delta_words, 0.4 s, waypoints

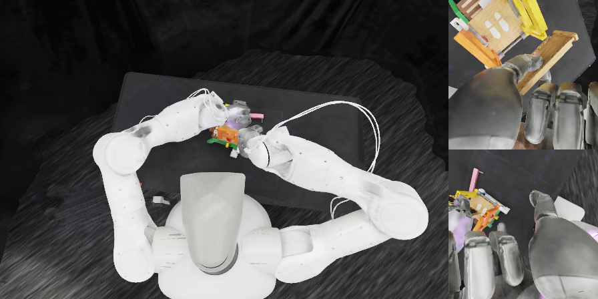R 118 902 292, 48 80 37, 84 -29 -47, 64, tips -54 -60 201, -52 -136 202, -24 -78 98, -3 -82 92, 18 -87 80. L 63 1013 451, 22 80 56, 98 -16 -15, 1, tips -38 88 189, -40 96 190, -25 75 101, -5 78 96, 15 80 86. Camera 1288, -1 96 30, 100 1 0

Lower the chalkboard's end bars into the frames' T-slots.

R right 0 open 3t500499500i500500500r500500500 L down 8 near 1 tipaway 2 cw 2 tipleft 1 close 1t500499500l500500500
